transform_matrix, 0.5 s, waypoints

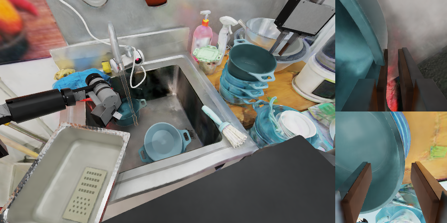R 491 -624 431, 3 19 -98, -37 -91 -19, 34. L 638 53 114, 12 0 -99, -71 70 -8, 8. Base. Head -22 53. Camera 130 -22 772, 56 -23 -79, -37 -93 1
right matrix: 0.927 -0.374 0.034 0.491 -0.374 -0.907 0.193 -0.624 -0.042 -0.191 -0.981 0.431; gripper: 0.034
left matrix: -0.698 -0.707 0.117 0.638 -0.711 0.703 0.004 0.053 -0.085 -0.080 -0.993 0.114; gripper: 0.008
base: 0.000 0.000 0.000
head: -0.383 0.925

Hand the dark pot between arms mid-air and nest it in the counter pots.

right matrix: 0.981 -0.191 0.015 0.499 -0.190 -0.962 0.196 -0.524 -0.023 -0.195 -0.980 0.481; gripper: 0.037
left matrix: -0.853 -0.472 -0.222 0.586 -0.453 0.882 -0.132 0.057 0.258 -0.012 -0.966 0.201; gripper: 0.000
base: 0.000 0.000 -0.001
head: -0.381 0.922
